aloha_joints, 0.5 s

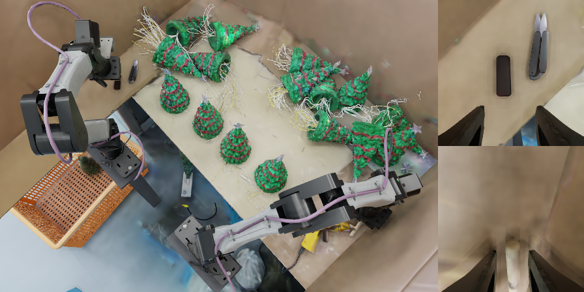R joints -29 135 103 -53 16 -30, 385 -473 17, -7 -27 -96, 3 -96 27, 25. L joints 50 62 36 -40 1 4, 158 391 104, 28 29 -92, 71 -70 0, 40. Camera -13 -274 989, 25 26 -93, 71 -70 0
[0.870, 1.083, 0.625, -0.701, 0.025, 0.068, 0.45, -0.498, 2.363, 1.796, -0.932, 0.280, -0.530, 0.28]

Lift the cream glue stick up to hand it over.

[0.870, 1.083, 0.625, -0.701, 0.025, 0.068, 0.45, -0.500, 2.365, 1.783, -0.910, 0.283, -0.531, 0.00]
